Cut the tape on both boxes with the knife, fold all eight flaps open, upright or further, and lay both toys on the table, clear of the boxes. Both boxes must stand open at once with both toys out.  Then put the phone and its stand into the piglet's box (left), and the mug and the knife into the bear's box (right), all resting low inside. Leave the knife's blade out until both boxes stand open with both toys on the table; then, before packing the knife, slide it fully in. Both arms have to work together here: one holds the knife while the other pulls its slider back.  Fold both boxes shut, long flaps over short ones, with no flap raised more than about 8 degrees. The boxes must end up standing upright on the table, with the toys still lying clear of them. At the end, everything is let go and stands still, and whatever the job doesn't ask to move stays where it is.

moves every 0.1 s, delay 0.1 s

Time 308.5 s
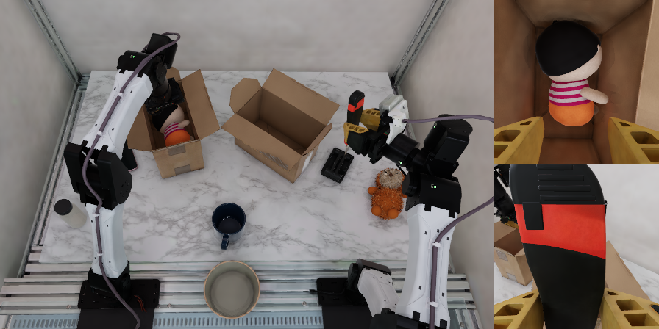C560 R556646367430516570571501571035 L445693409494593537592490538043

L498499504
L498500503
L498500503
L498500503
L498500502
L498500502
L498513500497503506500
L498527497492507511500
L496536499490506510500
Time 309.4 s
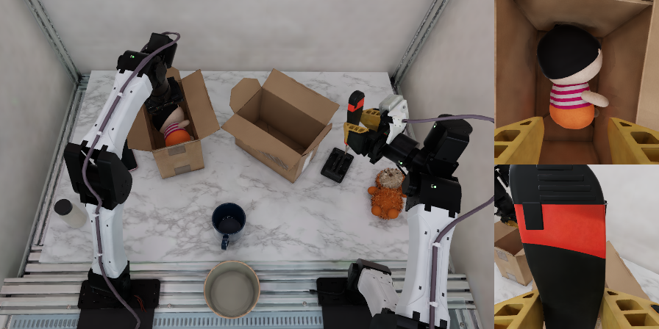C560 R556646367430516570571501571035 L444693410492592538592492538043

L493542500489505507500
L495538501491504504500
L497532503493503501500
L497523504496503500500
L498522504497503501500
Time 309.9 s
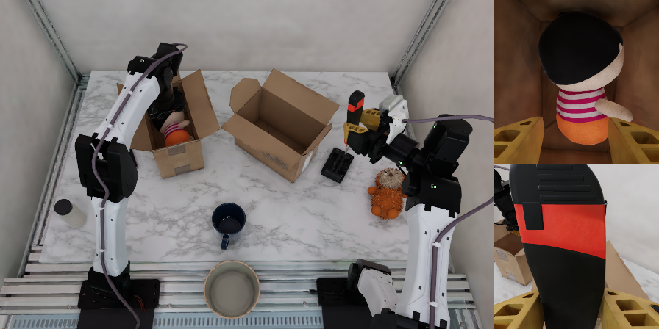C560 R556646367430516570571501571035 L442705410488595529593501537043

L500522502497503501500
L502520501497503501500
L502521500496503502500
L501521500496504502500
L501520499496504502500
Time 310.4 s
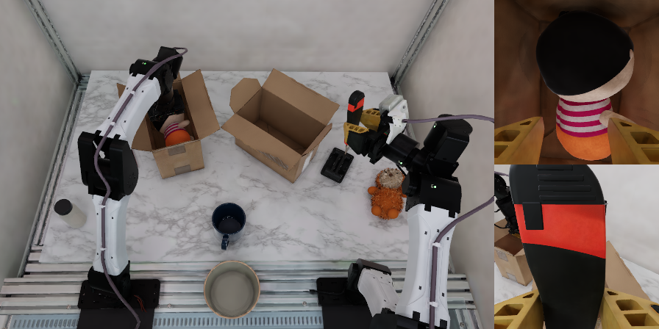C560 R556646367430516570571501571035 L442710411487595527593502537043

L501520499496504503500
L501516499497503502500
L502511497497503502500
L504506495498503501500
L504505495498503501500
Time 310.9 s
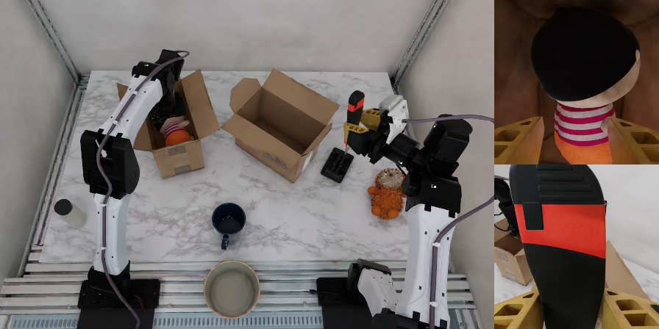C560 R556646367430516570571501571035 L442713412487596526593503537043

L502505495498502501500
L502504496498502501500
L502504496498502501500
L502504496498502501500
L501504496498502501500
L502504496498502501500
L502504496498502501500
L502504496498502501500
L501504496498502501500
L501504496498502501500
L501504496498502501500
L502504496498502501500
L502504496498502501500
L501503497
L501503497
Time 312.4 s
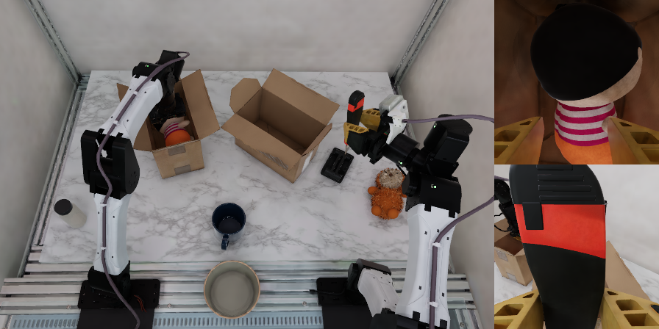C560 R556646367430516570571501571035 L442713411487596525593503536043

L501503497
L501503497
L501503497
L501503497
L501503497
L500502498
L500501498
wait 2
L499500502501501497524
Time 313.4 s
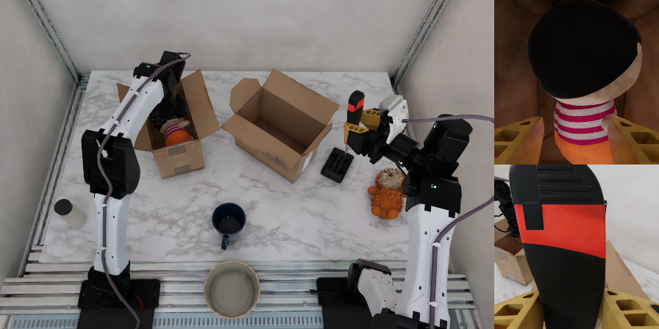C560 R556646367430516570571501571035 L442714411487596525594504535043

L499500504502502494524
L500499506503503491513
L503494509506503488500
L502495511507502490500
L502497511506501492500
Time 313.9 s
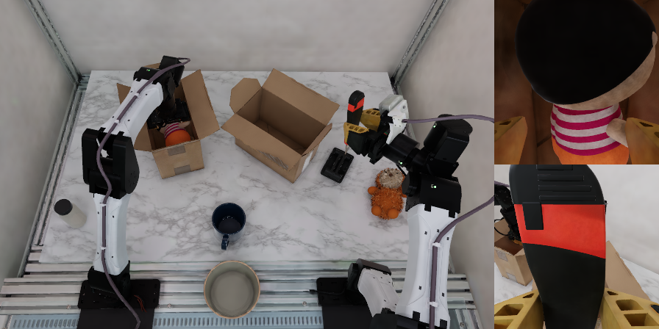C560 R556646367430516570571501571035 L442719410491597522595502532067

L502498510506501494500
L502502508505501494500
L502505507504500495500
L502506505503500495500
L501507504502500496500
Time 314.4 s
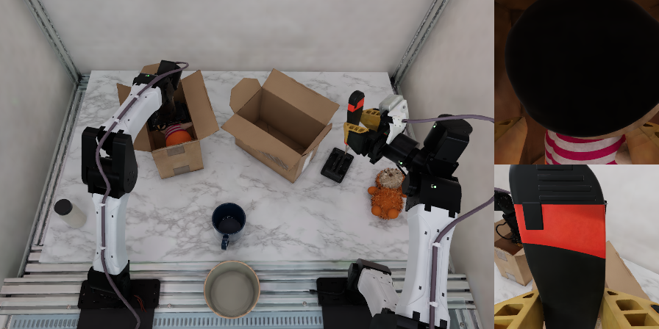C560 R556646367430516570571501571035 L443723412494596526595498532067

L500510504502500497500
L498512503
L498514503
L498517502
L498520503
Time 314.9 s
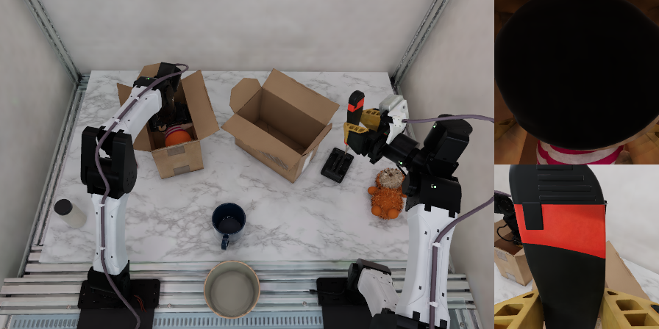C560 R556646367430516570571501571035 L443725413495596528595495531067

L498523503
L498526503
L498526503
L498528503
L498530503
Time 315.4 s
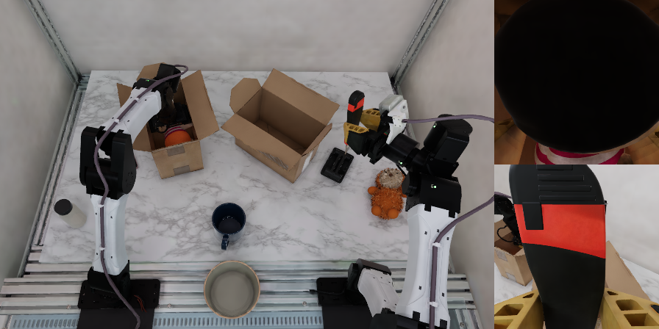C560 R556646367430516570571501571035 L443726414496596529595495531068

L498532503
L498532503497499499460
L498531503497499499460
L496531503497499500473
L495532503497499500481
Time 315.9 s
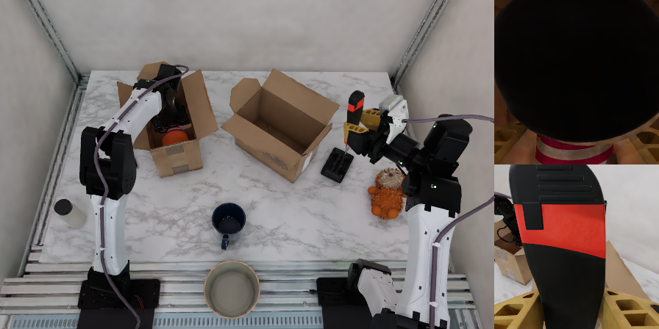C560 R556646367430516570571501571035 L444726414497595530595494530047

L495532503497499500482
L495532503497498499482
L495532503497498499483
L495532503497498499490
L495532503497498499490
L495532503497498499490
L495532503497498499490
L496529502497497500490
L497527502497497500490
L497526502497497500490
L497527502497497500490
L497527502497497500490
L497527502497497500490
L497527502497497500490
L497527502497497500490
L497527502497497500490
L497527502497497500490
L496518500497497499507
L496509499496496498500
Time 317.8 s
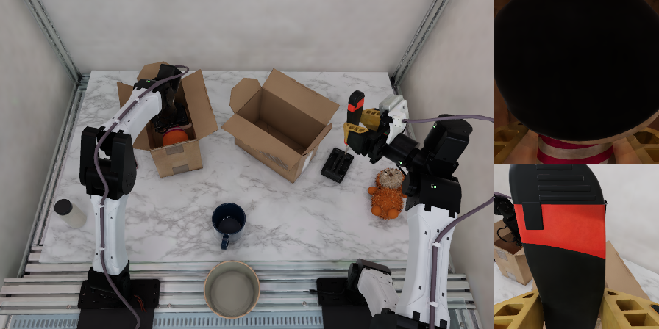C560 R556646367430516570571501571035 L444726414497595530595494529046

L495504498496496498500
L494498497496495497500
L494492497496495497500
L494487497496494497500
L494482497496494496500
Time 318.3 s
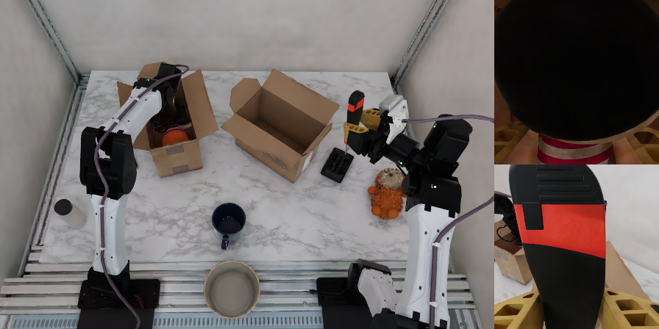C560 R556646367430516570571501571035 L444725413496596528595495529046

L494477498497494496500
L496473498499498496500
L499470497500501496500
L502468495501503495500
L503462495502505495500
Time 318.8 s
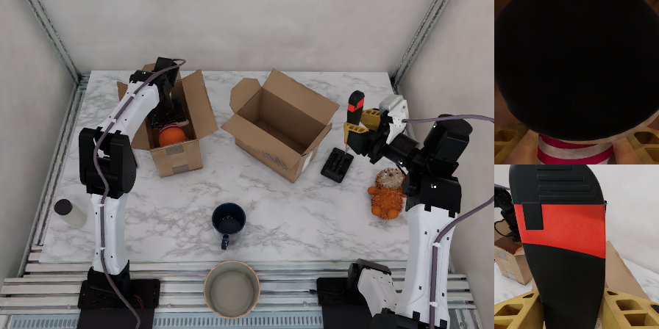C560 R556646367430516570571501571035 L442720412496597524595497531046

L504466500504503495500
L505470503505502496500
L504473504505500496500
L504474504505500496500
L503474504505500495500
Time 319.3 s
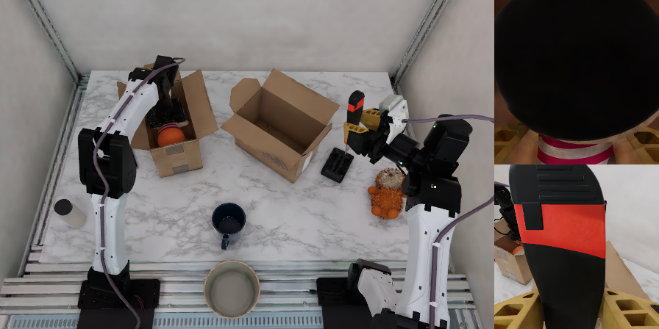C560 R556646367430516570571501571035 L442719410496597522596497528046

L503475504505500495500
L503475504505500495500
L504475504505500496500
L504475504505500496500
L504477504505500496500
L503479502504500496500
